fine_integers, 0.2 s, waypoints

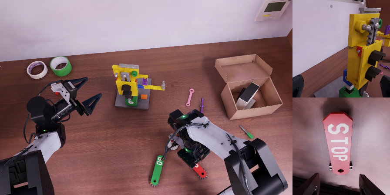R 163 -184 56, -29 -20 -94, 55 -83 1, 44. L 416 169 241, 58 -82 2, -82 -58 1, 84. Camera -1 1 919, 47 -3 -88, -9 -100 -2
16349,-18429,5597,28610,8634,-5161,4443,41570,16851,24058,16283,-8353,16586,8393

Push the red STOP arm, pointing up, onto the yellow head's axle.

16131,-18609,4797,28595,8749,-5279,4542,41564,16845,24063,16282,-8233,16578,8423
